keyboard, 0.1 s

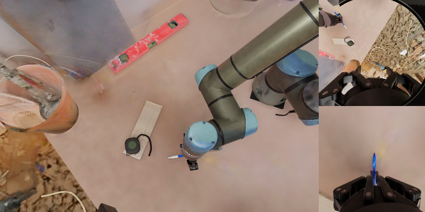R 101 855 133, 0 100 0, 14 0 -99, 9. L -138 458 -84, -45 88 15, -35 -2 -94, 87. Camera 877, -1 93 36, 100 1 0

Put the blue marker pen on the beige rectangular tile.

R> a3 r15 w3 q2 x9
